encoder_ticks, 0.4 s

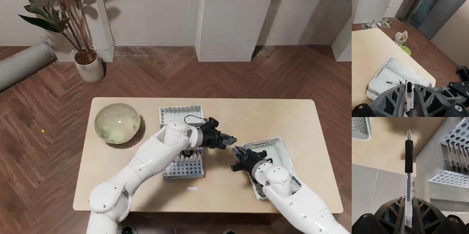R joints 22 -18 -35 -109 -84 -21 6, 545 -207 241, 70 38 -60, -48 88 0, 9. L joints 17 -82 -19 -52 -89 40 -21, 565 -193 271, 18 -90 -40, -73 -40 56, 9. Camera 68 8 1300, 50 2 -87, 6 -100 0
2300,1841,1645,810,1090,1814,2115,9,2241,1113,1833,1453,1033,2504,1812,9

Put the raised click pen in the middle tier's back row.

2303,1846,1646,806,1089,1811,2114,21,2244,1116,1832,1447,1033,2503,1816,0
